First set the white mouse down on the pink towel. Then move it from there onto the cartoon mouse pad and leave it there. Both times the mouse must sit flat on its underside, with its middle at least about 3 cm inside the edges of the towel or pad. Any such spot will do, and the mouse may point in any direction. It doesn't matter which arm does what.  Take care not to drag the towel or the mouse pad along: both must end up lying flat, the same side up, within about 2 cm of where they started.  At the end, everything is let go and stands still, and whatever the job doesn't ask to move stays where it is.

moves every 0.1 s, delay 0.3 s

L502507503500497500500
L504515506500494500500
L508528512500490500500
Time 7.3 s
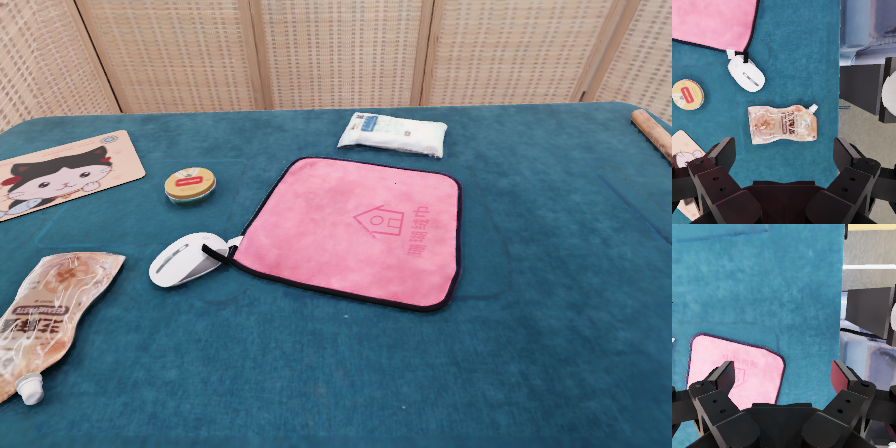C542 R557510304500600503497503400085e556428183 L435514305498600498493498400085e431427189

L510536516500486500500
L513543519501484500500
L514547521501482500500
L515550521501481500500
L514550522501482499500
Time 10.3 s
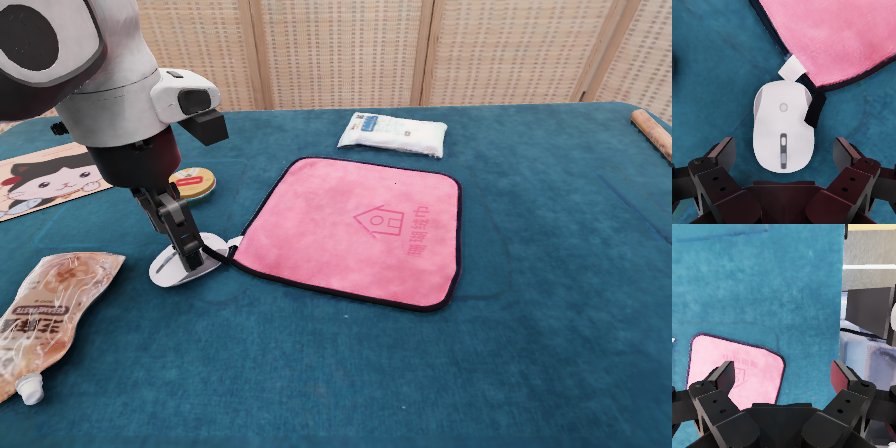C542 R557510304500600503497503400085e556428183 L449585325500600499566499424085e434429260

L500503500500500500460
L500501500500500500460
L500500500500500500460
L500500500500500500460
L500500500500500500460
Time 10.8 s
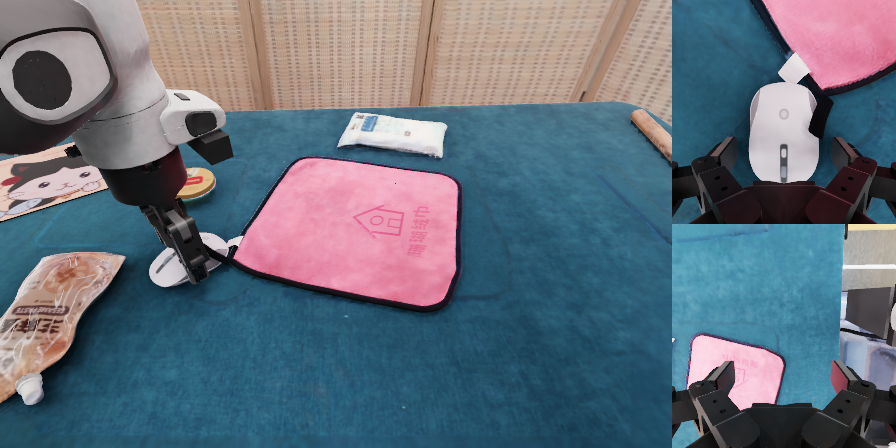C542 R557510304500600503497503400085e556428183 L449587326500600499566499424072e434431264

L500500500500500500460
L500500500500500500460
L498494501500500500460
L496488503
L497475507
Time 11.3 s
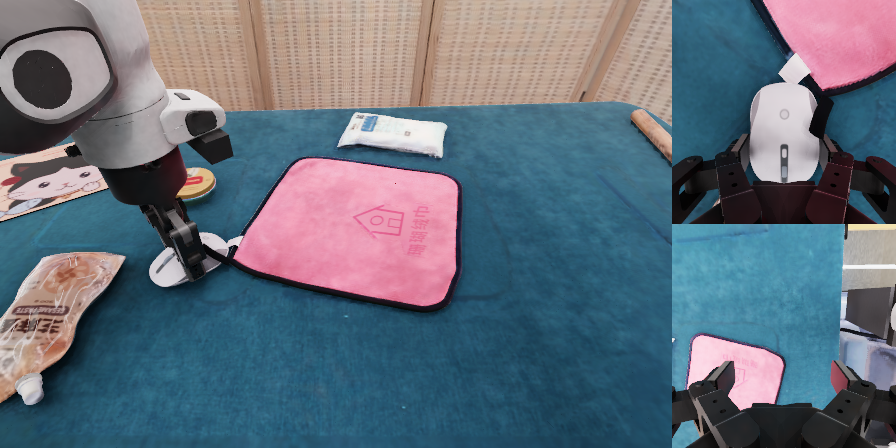C542 R557510304500600503497503400085e556428183 L449587326500600499565499424057e434431264

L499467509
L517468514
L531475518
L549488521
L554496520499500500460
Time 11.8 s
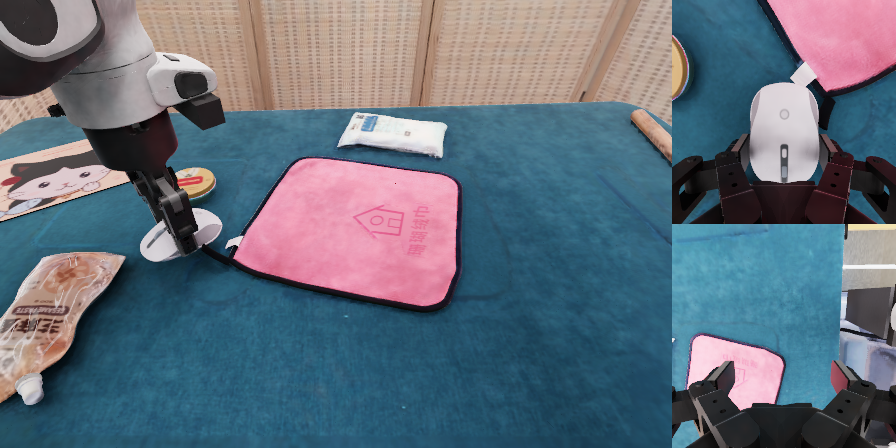C542 R557510304500600503497503400085e556428183 L449577329500600500566500425057e434428258

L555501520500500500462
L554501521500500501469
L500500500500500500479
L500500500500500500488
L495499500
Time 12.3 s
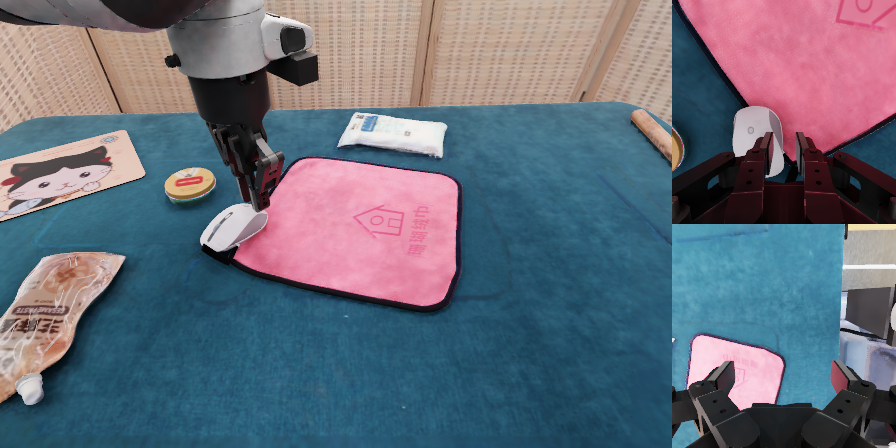C542 R557510304500600503497503400085e556428183 L477572340501600500565500424011e440430261

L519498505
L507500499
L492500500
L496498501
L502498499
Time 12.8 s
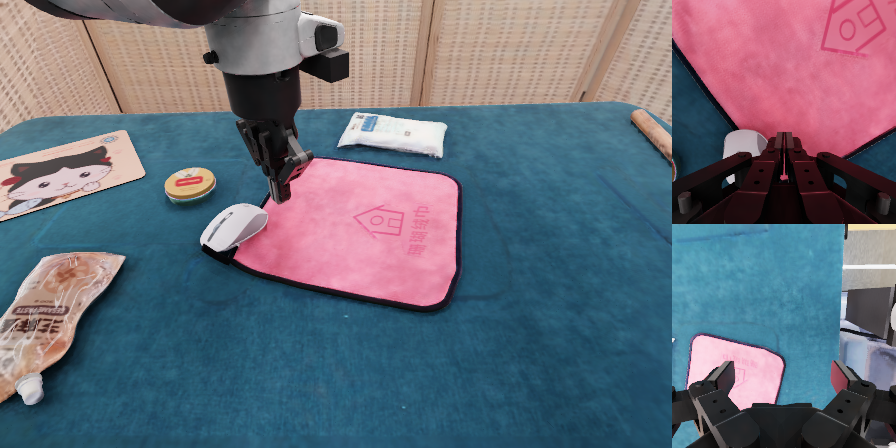C542 R557510304500600503497503400085e556428183 L478573340501600500565499424001e442431263

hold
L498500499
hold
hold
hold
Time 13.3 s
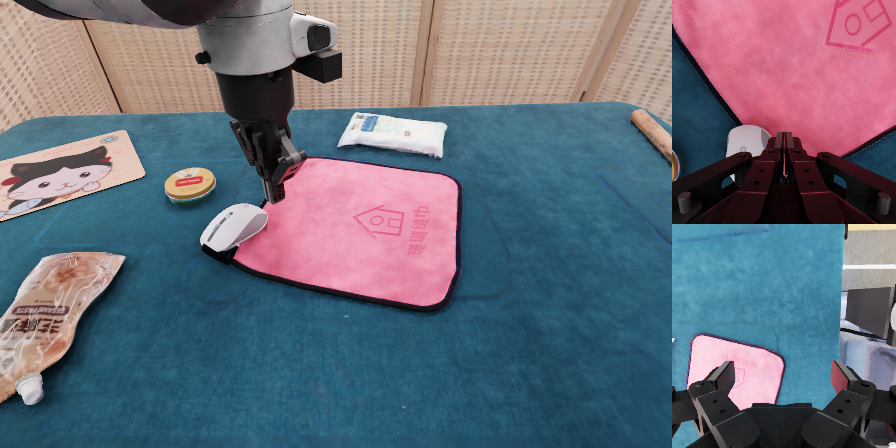C542 R557510304500600503497503400085e556428183 L477573340500600500565500424001e441431262

hold
L493500500500499500540
L487499500500497500540
L476499500499494500540
L471498499499493500540
L474499499499494501540
L481498499500495501540
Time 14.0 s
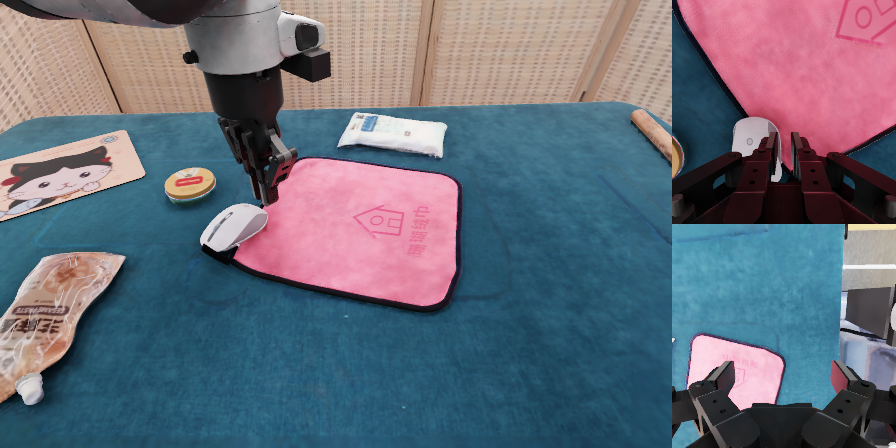C542 R557510304500600503497503400085e556428183 L473572340500600500568500426018e440430262

L491499499500497500540
L493499499500498500535
L496500500500499500526
L500500500500500500517
L501500500500500500508
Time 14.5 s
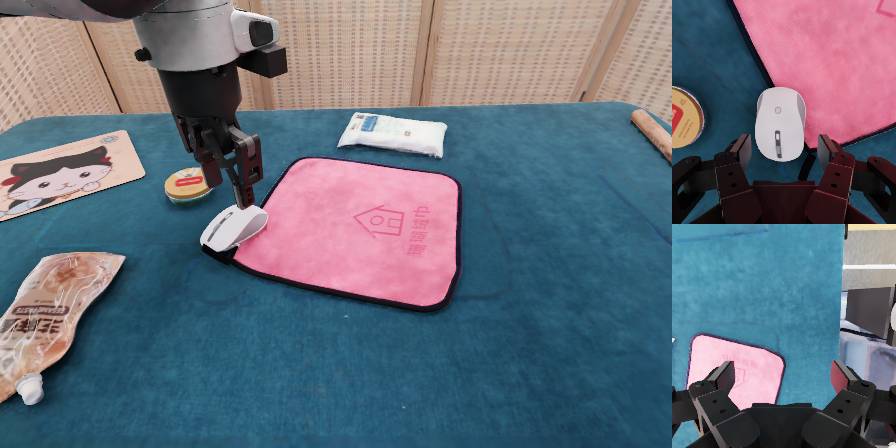C542 R557510304500600503497503400085e556428183 L463572340499600499574500433063e438429260

hold
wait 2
L500510500
L499520500501501499500
L499531501
L498533501
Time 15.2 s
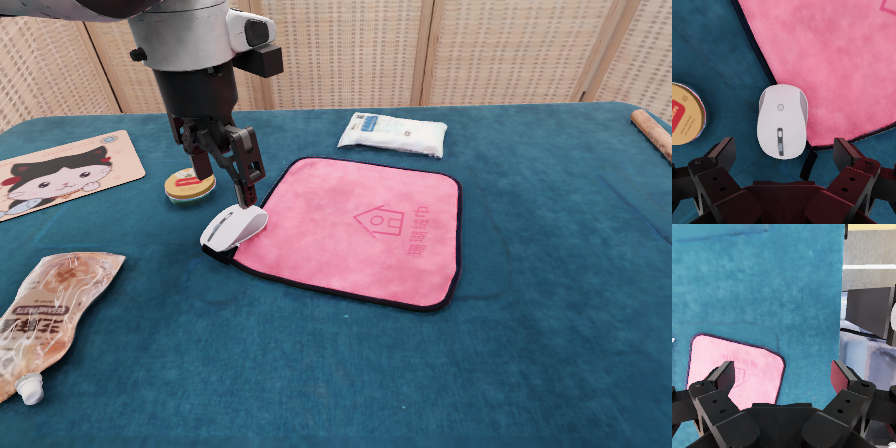C542 R557510304500600503497503400085e556428183 L462572340499600499575500433085e438430261

L499524502
L501516503
L501508502
L500506501
L500504501500500500460
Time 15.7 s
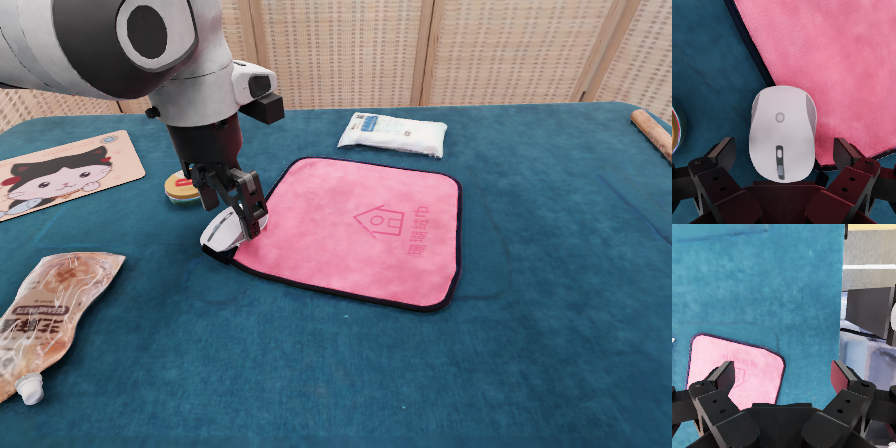C542 R557510304500600503497503400085e556428183 L462585340500600499574499433085e438435269

L500503501500500500460
L501502501500500500460
L501501501500500500460
L500501501500500500460
L500501501500500500460
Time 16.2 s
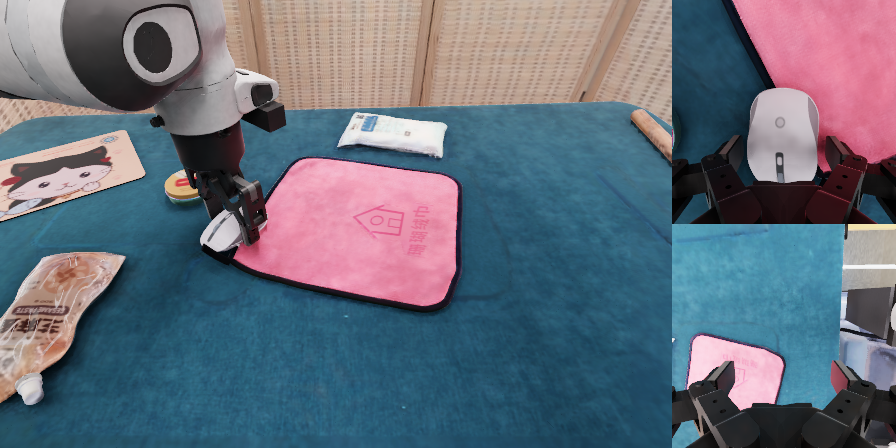C542 R557510304500600503497503400085e556428183 L462587340500600499574499433067e439436271

L500501501500500500460
L500494501500500500460
L500488501
L507476499
L513469498
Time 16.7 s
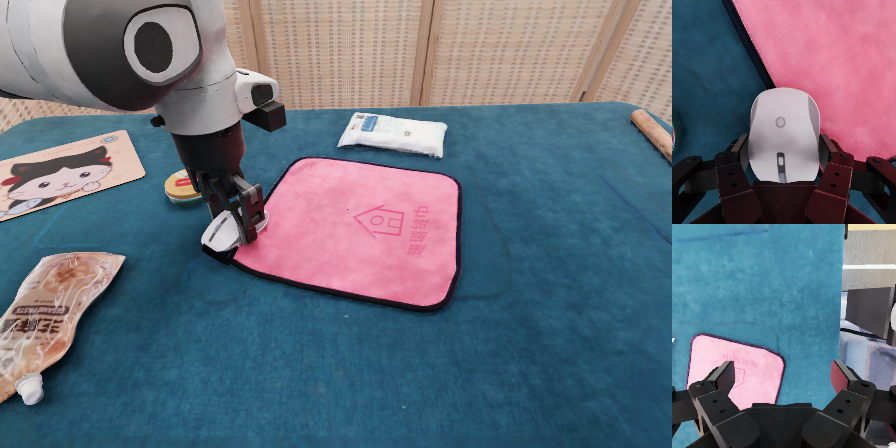C542 R557510304500600503497503400085e556428183 L462587340500600499574499433057e439435270

L530474497
L541483497
L550496497
L547501499
L536510501
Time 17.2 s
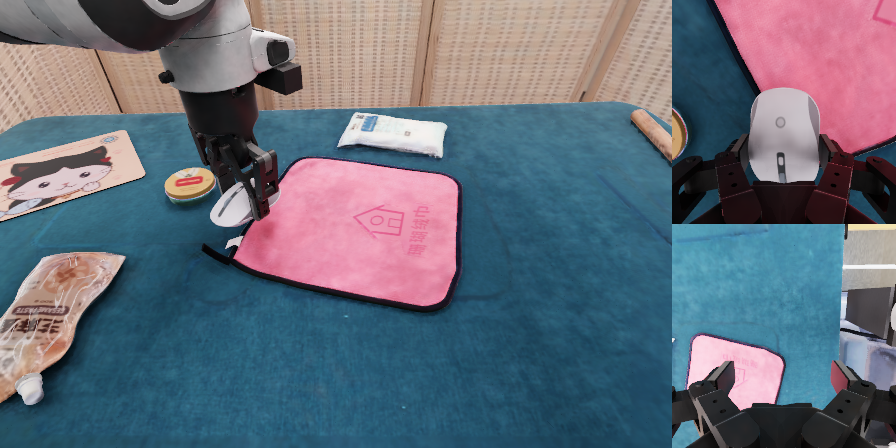C542 R557510304500600503497503400085e556428183 L473575340500600500574500432057e441432265

L528515501
L516518501
L509518502
L502513501
L500509501
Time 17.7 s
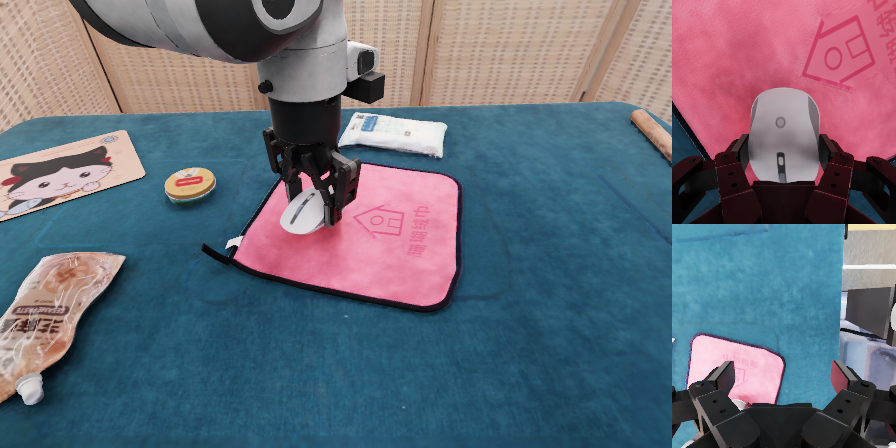C542 R557510304500600503497503400085e556428183 L491581339500600499574499433057e448436268

L500504501
L500503501
L500502501501500500527
L500501501501500500527
L500501500500500500527
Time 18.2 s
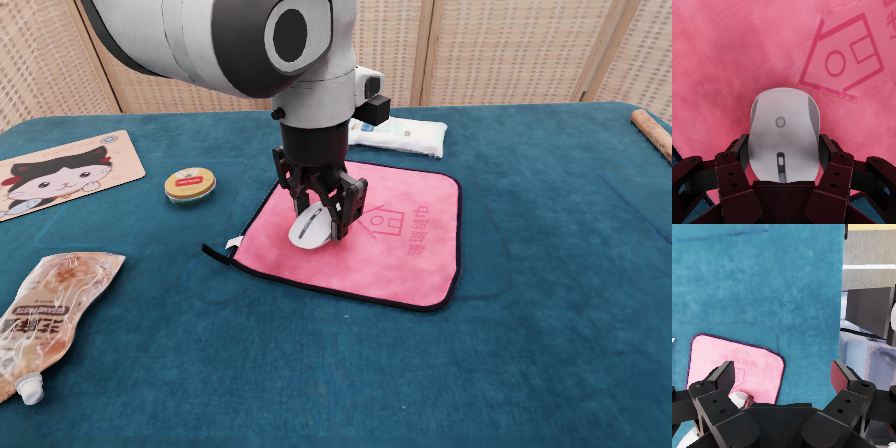C542 R557510304500600503497503400085e556428183 L492586339500600499574499433057e450439272

L500500500500500500521
L500500500500500500512
hold
hold
hold
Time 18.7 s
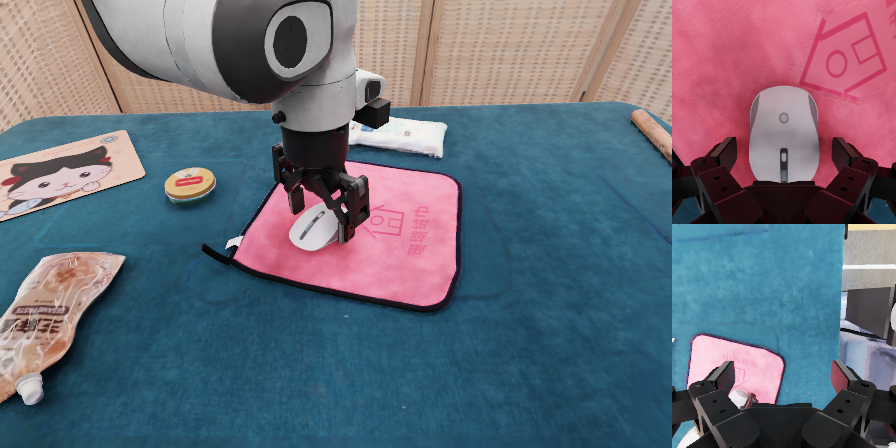C542 R557510304500600503497503400085e556428183 L492586339500600500574500433085e450439272

L500485500
L500471500
L500458499
L499458497
L499479498
L499495498
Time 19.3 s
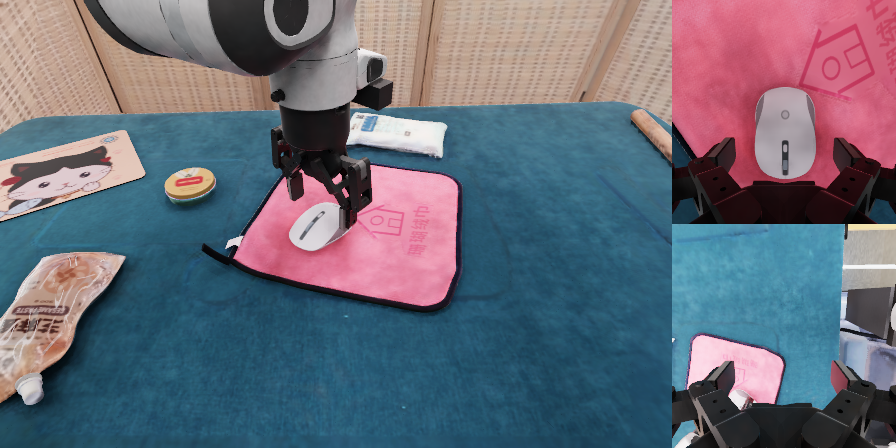C542 R557510304500600503497503400085e556428183 L492576340500600500574500433085e449436268

L500505499
L501502501
hold
hold
hold
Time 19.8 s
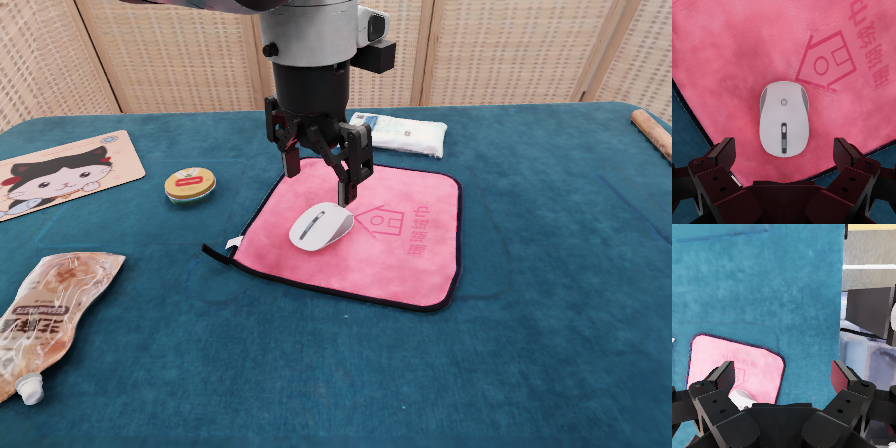C542 R557510304500600503497503400085e556428183 L492571339500600500574500433085e447432263

hold
L501510500
L501520501
L502530502
L501532503
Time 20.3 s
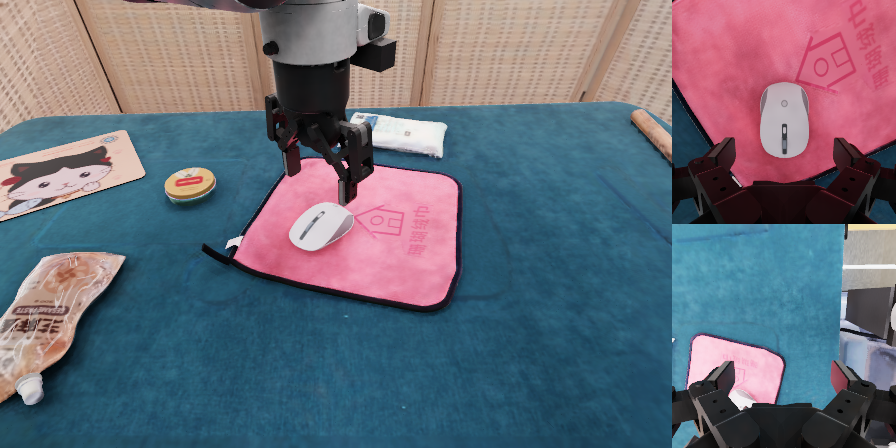C542 R557510304500600503497503400085e556428183 L492571339500600499574500433085e447432263

L501524502
L501517502
L500508502
L500505501
L500503501501499500460
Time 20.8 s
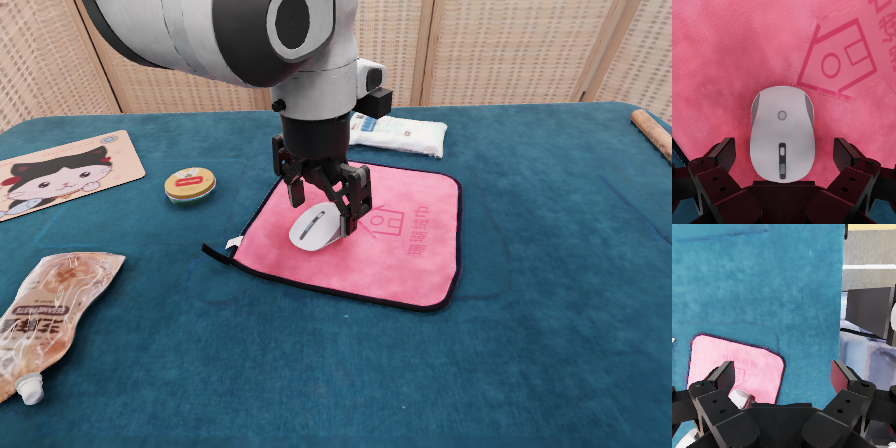C542 R557510304500600503497503400085e556428183 L492584339501600499574499433085e449438271

L500502501501499500460
L500502501500500500460
L500501501500500501460
L500501501500500501460
L500501500500500500460
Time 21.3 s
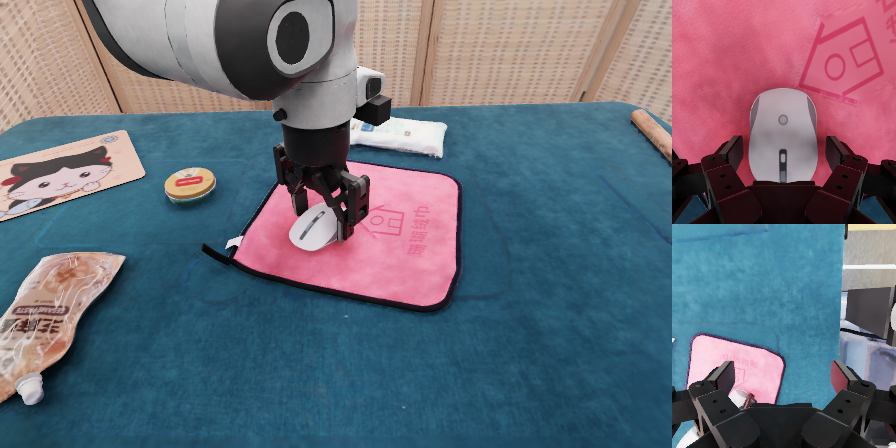C542 R557510304500600503497503400085e556428183 L492586339501600499574499433062e450439272

L500501500500500500460
L500501500500500500460
L500494500
L500486500
L496472501
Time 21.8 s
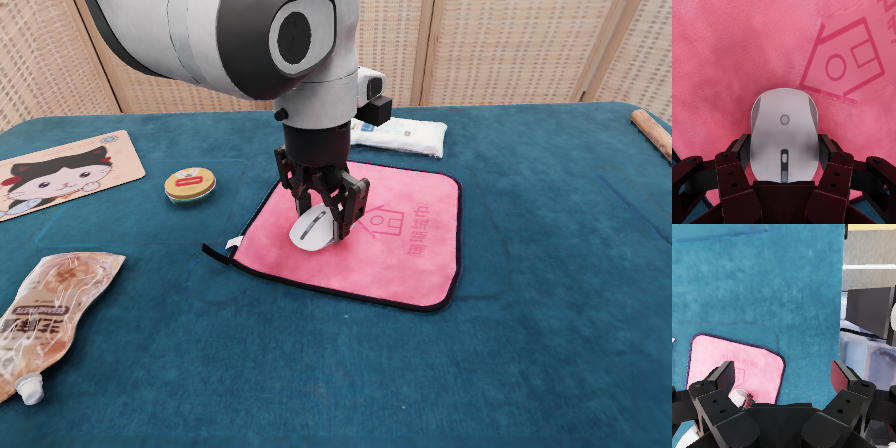C542 R557510304500600503497503400085e556428183 L492586340500600499574500433057e450438271

L493462501
L476463506
L463469511
L447484517
L443493519
L443499519
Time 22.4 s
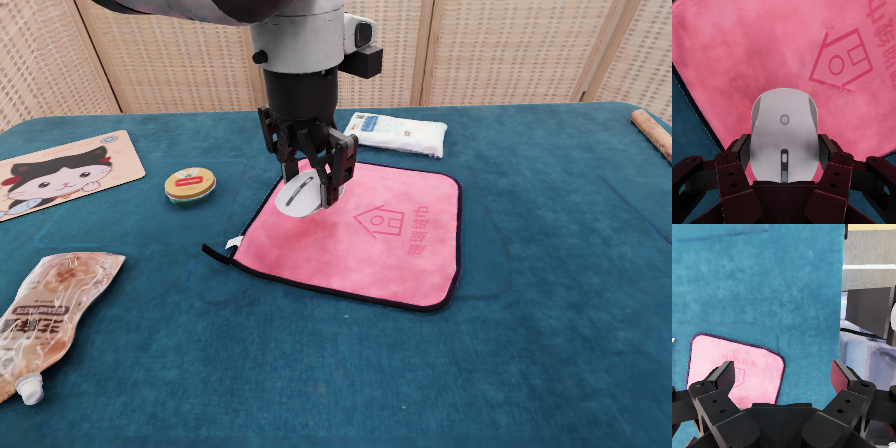C542 R557510304500600503497503400085e556428183 L484570343500600500574500433057e445433264

L443499520
L443498522
L443499521
L444499521
L444499521
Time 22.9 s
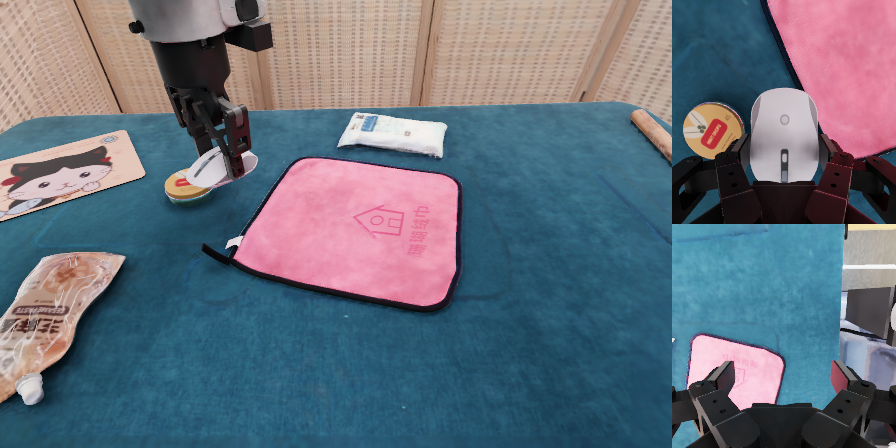C542 R557510304500600503497503400085e556428183 L452569354500600500574500433057e436432265

L443498522
L443498522
L444498522
L444499522
L443499523
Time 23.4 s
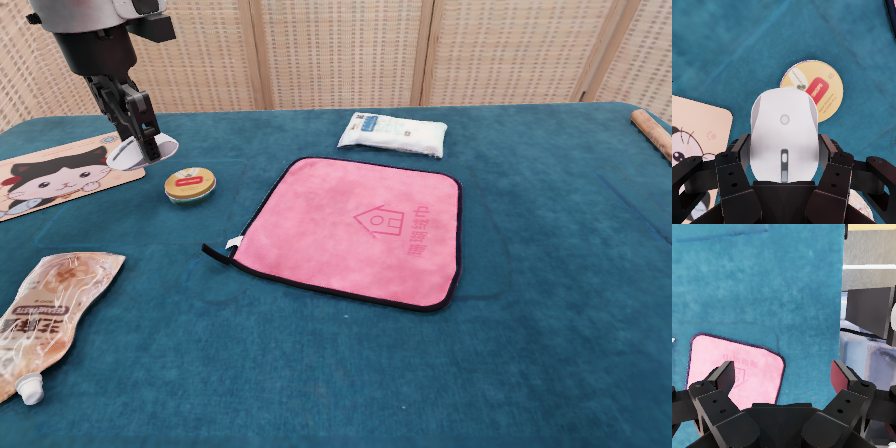C542 R557510304500600503497503400085e556428183 L424569364500600500574500433057e428435270

L443499523
L450506521
L457514518
L473524513
L482527509
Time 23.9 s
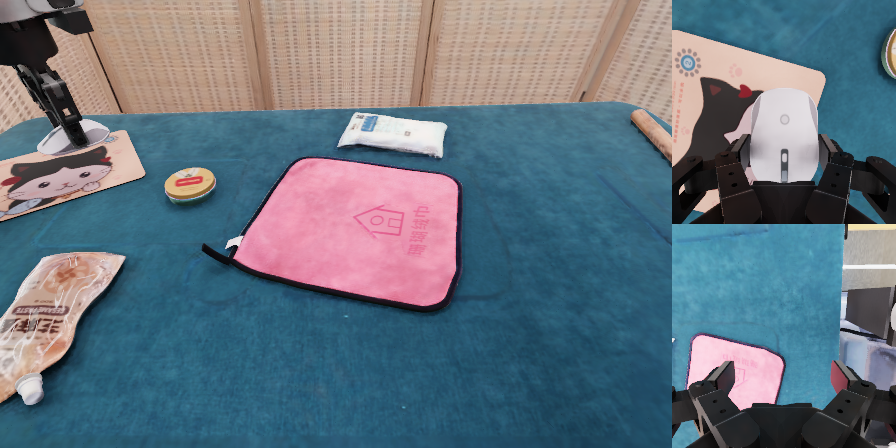C542 R557510304500600503497503400085e556428183 L390570376500600500574500433057e418445279

L493524505
L497520503
L500512502
L501508502
L501503502
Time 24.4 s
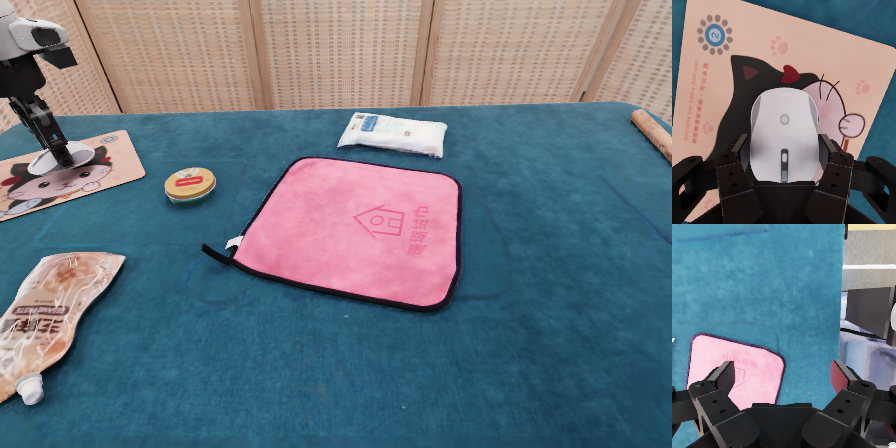C542 R557510304500600503497503400085e556428183 L381584380500600499574499433057e412454287

L501502501
L501502501500500500528
L501502501500500500528
L501502501500500500528
L500500502501500500521
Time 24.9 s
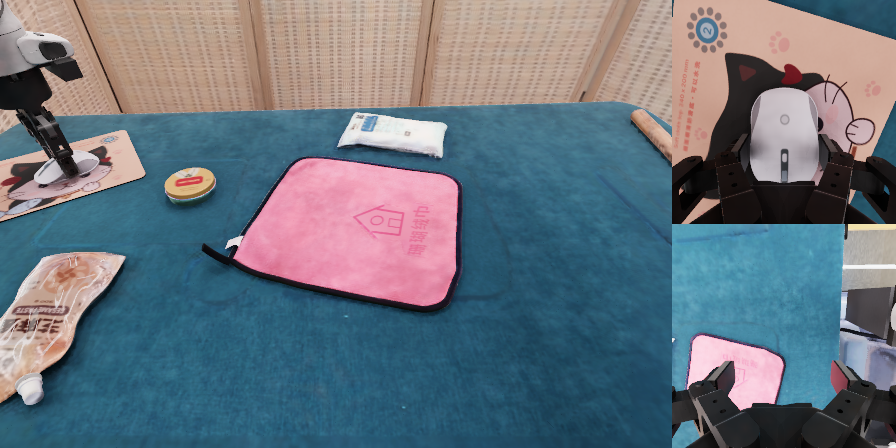C542 R557510304500600503497503400085e556428183 L381586380500600499574499433057e412457288

L500497501501500500512
L501498500
hold
hold
hold
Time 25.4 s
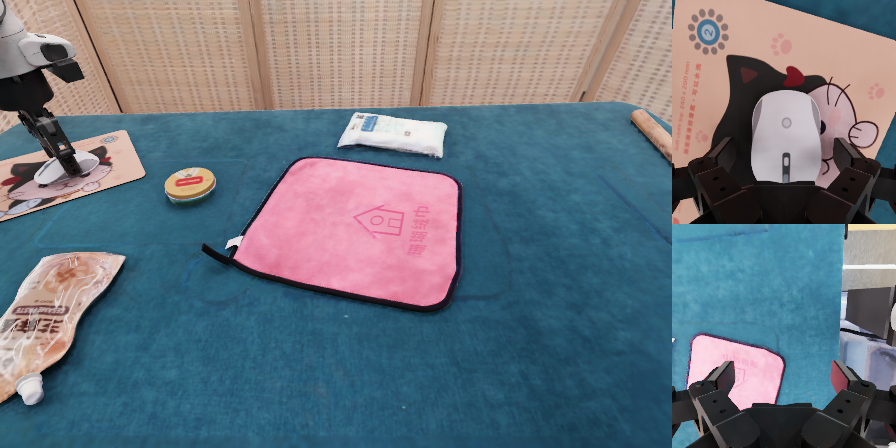C542 R557510304500600503497503400085e556428183 L381587380500600500574500433085e412456288

L499486500
L500473500
L500456499
L501451498
L500456498
L500463498
